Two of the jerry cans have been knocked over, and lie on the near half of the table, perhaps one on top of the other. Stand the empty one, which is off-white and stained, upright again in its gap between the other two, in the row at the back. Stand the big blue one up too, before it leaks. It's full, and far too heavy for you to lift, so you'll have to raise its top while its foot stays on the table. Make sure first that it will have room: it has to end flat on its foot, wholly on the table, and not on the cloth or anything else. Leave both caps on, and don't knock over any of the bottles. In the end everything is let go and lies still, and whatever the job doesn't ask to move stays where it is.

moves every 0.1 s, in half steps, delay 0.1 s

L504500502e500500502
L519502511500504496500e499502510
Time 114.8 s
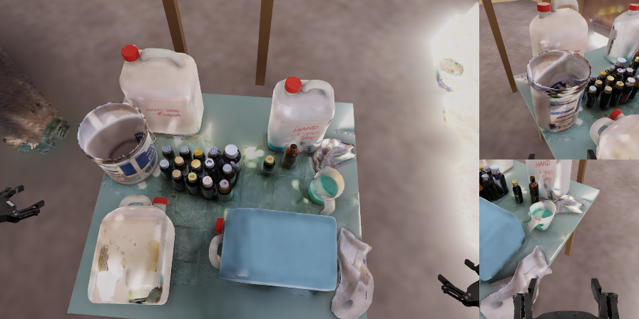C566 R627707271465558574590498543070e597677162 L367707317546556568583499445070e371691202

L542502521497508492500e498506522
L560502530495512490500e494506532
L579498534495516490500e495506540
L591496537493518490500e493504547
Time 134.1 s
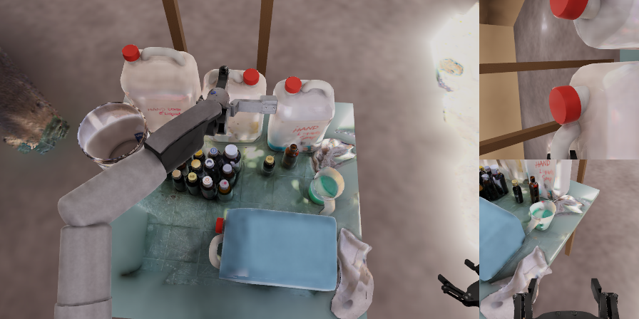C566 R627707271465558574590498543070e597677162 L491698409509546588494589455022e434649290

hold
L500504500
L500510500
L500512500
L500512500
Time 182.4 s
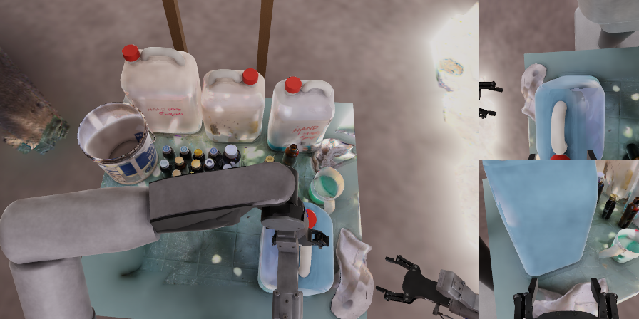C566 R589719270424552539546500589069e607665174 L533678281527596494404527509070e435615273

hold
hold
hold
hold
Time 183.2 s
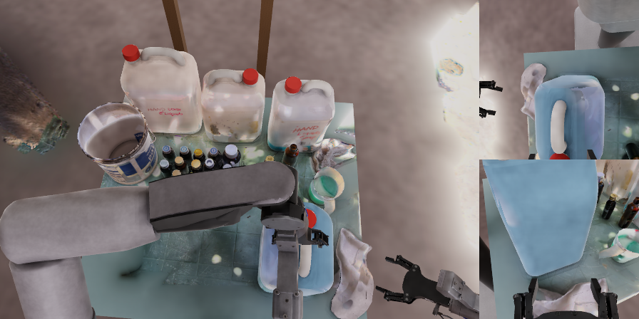C566 R589719270424552539546500589069e607665174 L533678281527596494404527509070e435615273

hold
hold
hold
hold
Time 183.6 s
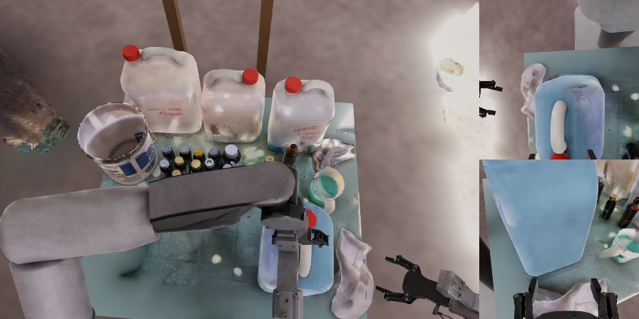C566 R589719270424552539546500589069e607665174 L533678281527596494404527509070e435615273

done
